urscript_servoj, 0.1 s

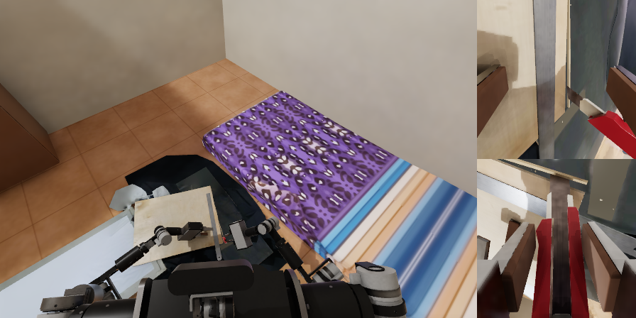R joints 116 -91 -122 -75 44 70 93, 392 7 75, 14 65 -75, -88 -27 -40, 27. L joints -100 -74 143 -94 -50 42 -47, 449 114 53, 16 -78 -61, 11 -60 79, 58. Camera -41 -53 1352, 62 -3 -79, -7 -100 -2
servoj([2.0322, -1.5962, -2.1259, -1.3086, 0.7593, 1.2222, 1.6233]) # right
rq_move(161) # right
servoj([-1.7396, -1.2933, 2.4945, -1.6329, -0.8642, 0.7348, -0.8236]) # left
rq_move(54) # left

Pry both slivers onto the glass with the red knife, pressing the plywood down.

servoj([2.0355, -1.5971, -2.1251, -1.3041, 0.7600, 1.2219, 1.6223]) # right
rq_move(254) # right
servoj([-1.7414, -1.2926, 2.4966, -1.6304, -0.8637, 0.7398, -0.8253]) # left
rq_move(49) # left
